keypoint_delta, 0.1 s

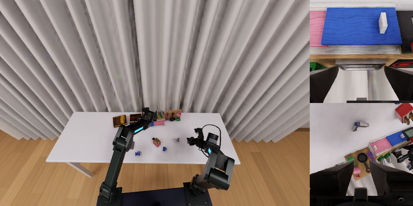R 257 879 441, -46 62 64, -87 -45 -19, 28. L -72 914 674, -9 63 77, -99 -1 -11, 81. Camera 1016, 0 73 68, 100 0 0

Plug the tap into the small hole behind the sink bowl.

R490504516494514480501526473 L502486484497501500506500501
